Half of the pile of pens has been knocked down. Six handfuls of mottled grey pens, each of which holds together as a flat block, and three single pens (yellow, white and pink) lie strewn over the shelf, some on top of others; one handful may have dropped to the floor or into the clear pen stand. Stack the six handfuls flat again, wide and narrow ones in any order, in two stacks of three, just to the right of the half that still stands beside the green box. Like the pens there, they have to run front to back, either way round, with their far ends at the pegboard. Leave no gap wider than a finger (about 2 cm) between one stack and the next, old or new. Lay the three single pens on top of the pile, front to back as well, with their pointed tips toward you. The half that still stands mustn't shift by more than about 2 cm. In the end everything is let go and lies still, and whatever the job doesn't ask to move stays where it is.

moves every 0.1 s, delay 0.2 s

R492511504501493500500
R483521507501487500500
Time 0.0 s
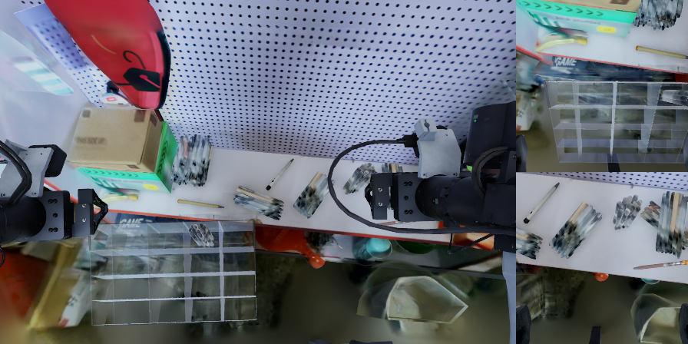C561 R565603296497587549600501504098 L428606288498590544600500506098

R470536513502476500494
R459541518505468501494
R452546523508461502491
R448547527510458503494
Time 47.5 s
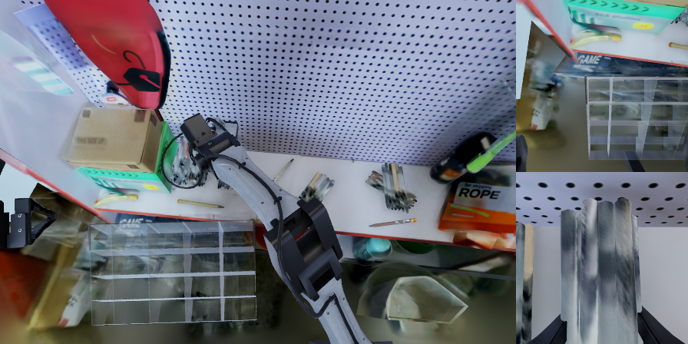C561 R485661349506585553600498491039 L407606285498589545600499505098

R499496502503501500490
R498497500
R498498499
R498499497
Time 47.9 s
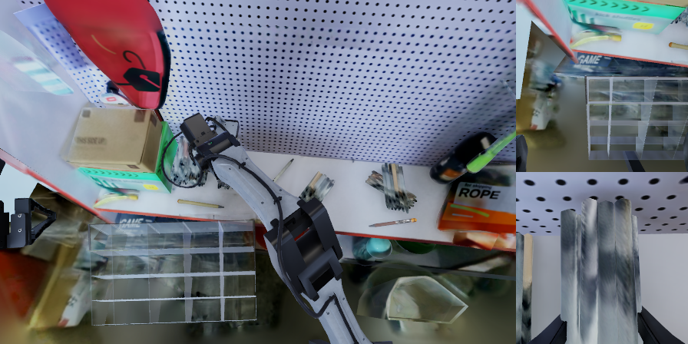C561 R485660350507583555599498489039 L407606285498589545600499505098

R499499497
R500498498
R501497500
R501496501
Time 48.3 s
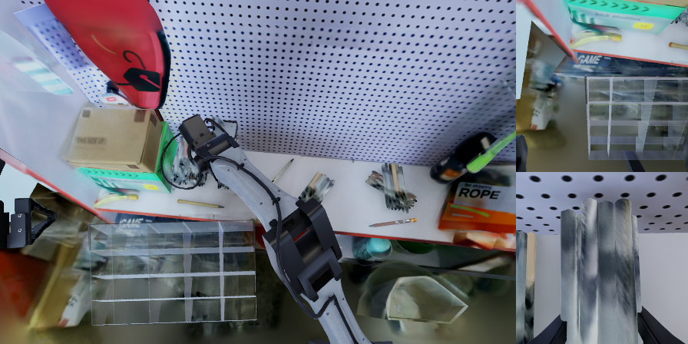C561 R485661350507583555599498490039 L407606285498589545600499505098

R501495501
R500495501
R500499501
R500503501
R500505501
R501507500
R500503501500500500522
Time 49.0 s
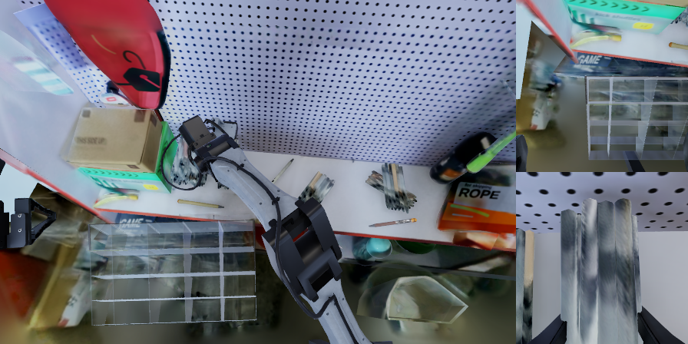C561 R485662349507583555599498490039 L407606285498589545600499505098

R500500501500500501522
R499497502501500501519
R500498501
hold
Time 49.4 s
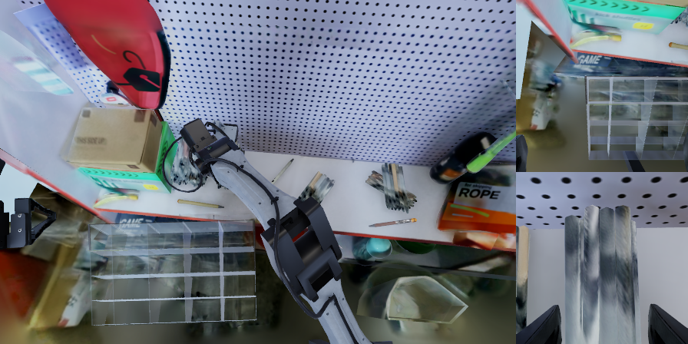C561 R485664349507583555599498490059 L407606285498589545600499505098

hold
R500487491
R498475483
R496460472
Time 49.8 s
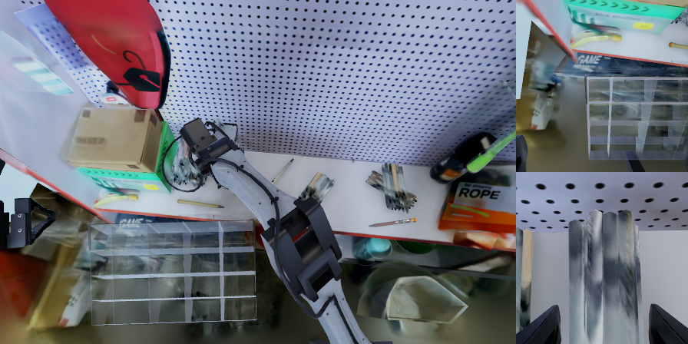C561 R484663350507583556599499490059 L407606285498589545600499505098

R494450464
R501464469499488496500
R510482478498476493500
R518507491499465491500
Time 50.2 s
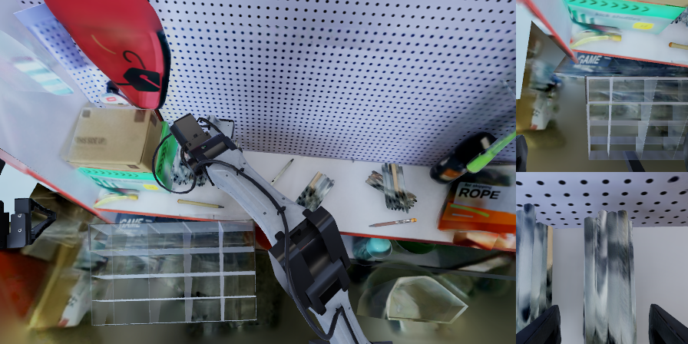C561 R482651343505582558600501491059 L407606285498589545600499505098

R518520504500457491500
R514524513502452493500
R508521516505448495500
R503515514507445497493
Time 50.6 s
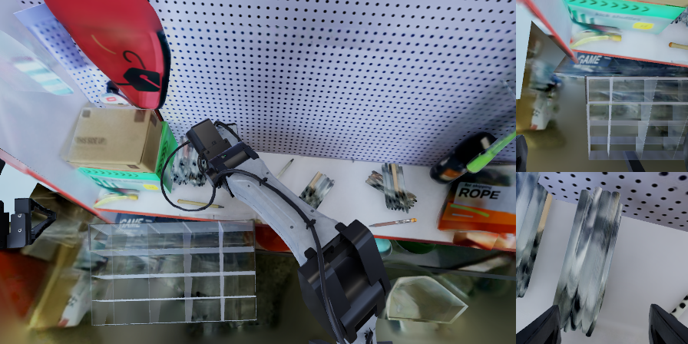C561 R490651338496583555598492519059 L407606285498589545600499505098

R500512512509443498493
R500510512510443499491
R501511510510442500495
R502515507510442500493
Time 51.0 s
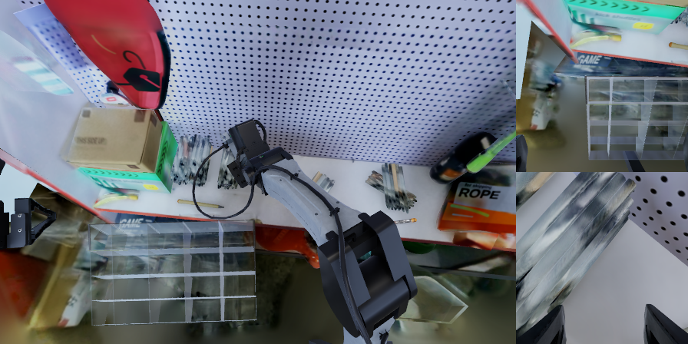C561 R498659342478583550579486559052 L407606285498589545600499505098

R503523504509442500495
R491539502506447501493
R479550501504453502495
R470549496502466503490
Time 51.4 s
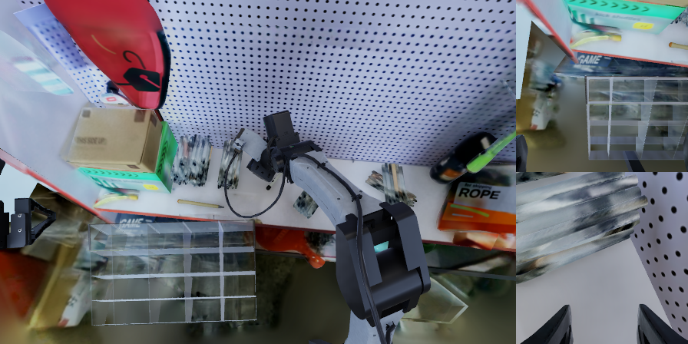C561 R504660347457579543543476587043 L407606285498589545600499505098

R466543492500476503493
R472526493499485504500
R477514496500490505500
R485509498499493505500
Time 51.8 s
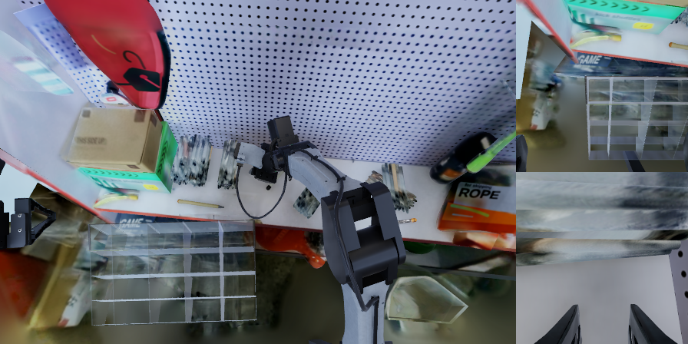C561 R500673348448580531517474595033 L407606285498589545600499505098

R489509498498494504500
R490510497497495504500
R490511496497495504500
R493512494496496503500
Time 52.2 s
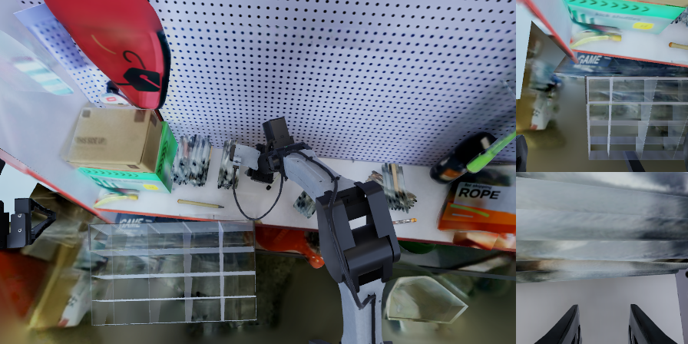C561 R498673349446578531514472595033 L407606285498589545600499505098

R495510494497497502500
R497504497
R499503498
R500503498
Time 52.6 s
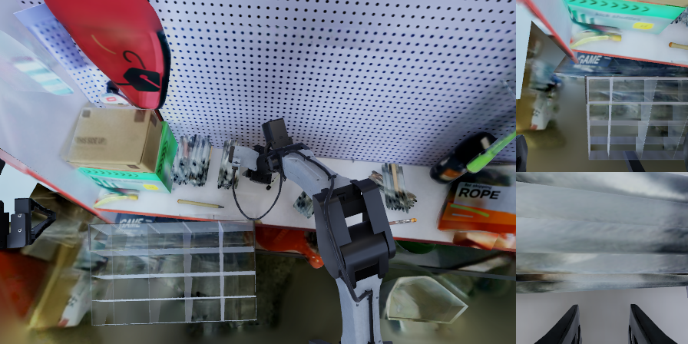C561 R496675348443577528511474596033 L407606285498589545600499505098

R500503498
R501503498
R501503498
R501503498
R501503499
R501503499
R501503498
R501503499
R497504499
R494504499
R491504500
R490505501
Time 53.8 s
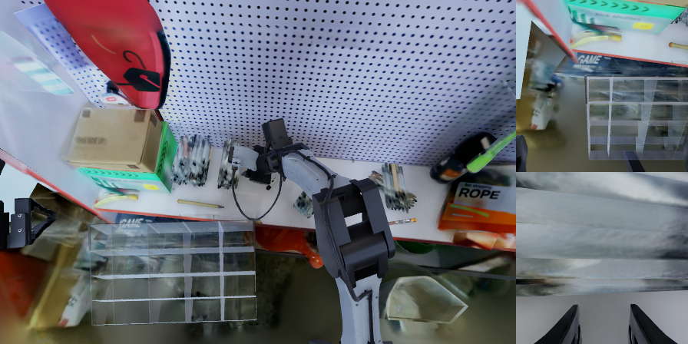C561 R495675348442577527510474596033 L407606285498589545600499505098

R490505502
R490505502
R486505501
R482505501
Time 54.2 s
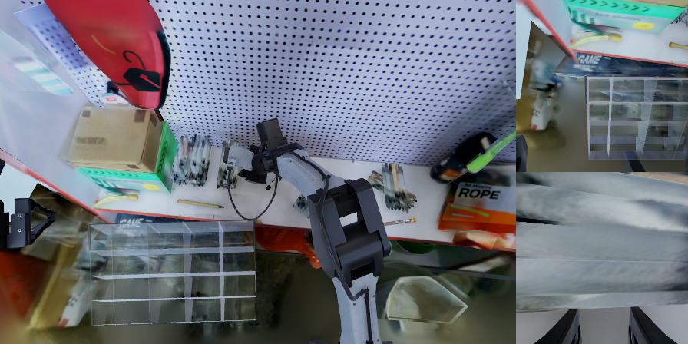C561 R492675348442577527509473596033 L407606285498589545600499505098

R481505500
R480505500
R482506499497501500500
R484506499497501500500
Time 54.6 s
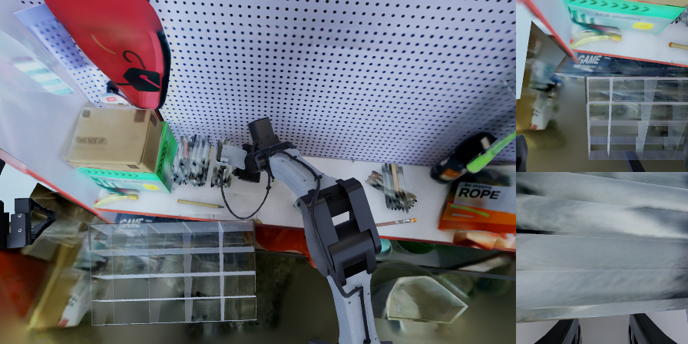C561 R487675349442577528509472596033 L407606285498589545600499505098

R490505498497502499500
R495506497497502499500
R498506497497502499500
R498506497497501500500
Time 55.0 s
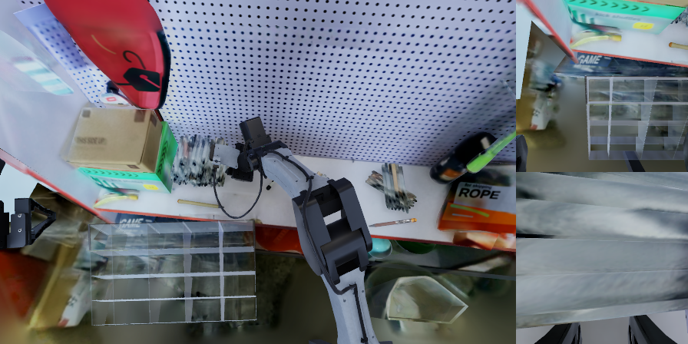C561 R483675350442576528509472596033 L407606285498589545600499505098

R498506497497501500500
R498506497497501499500
R498505496
R498505497
R498505497
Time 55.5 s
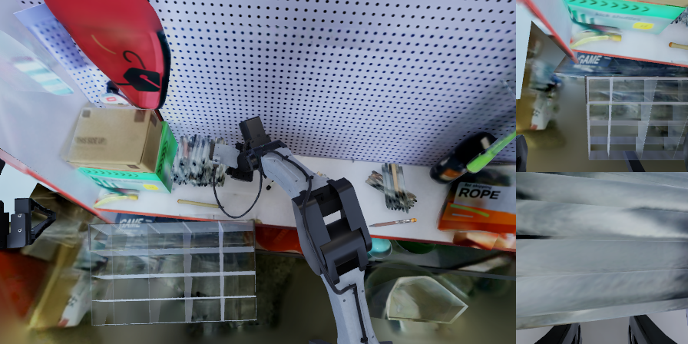C561 R483675350442577528510473596033 L407606285498589545600499505098

R498505497
R498505497
R498505497
R498505497
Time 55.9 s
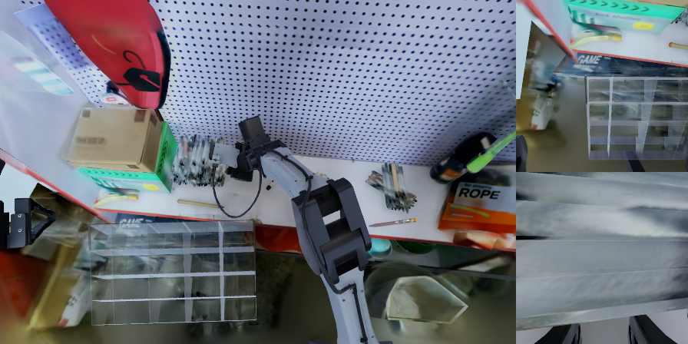C561 R482675350443577528511474596033 L407606285498589545600499505098

R511500495
R524496494
R532479493
R539461492
R546445493499501499500
R549429496502502500500
R561427495504512502500
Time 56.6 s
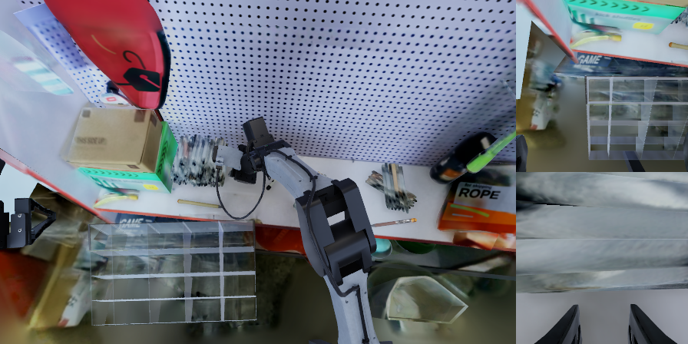C561 R485675348443578525510477597033 L407606285498589545600499505098

R570432490505520503500
R582446484503528503500
R587456488503534503500
R589462492504538503506
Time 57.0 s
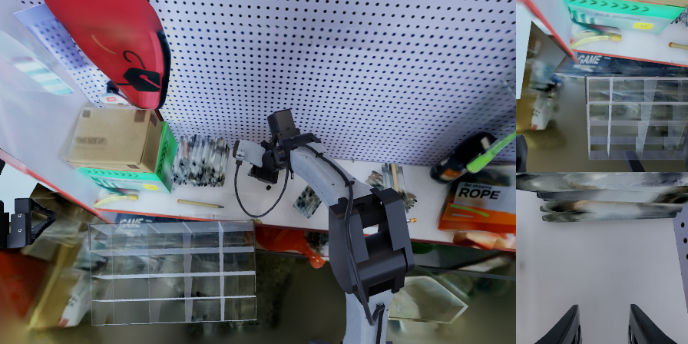C561 R504664341448582525521484596033 L407606285498589545600499505098

R589464494505539502506
R588463494506539502510
R589462493507539502507
R590464491507540502511
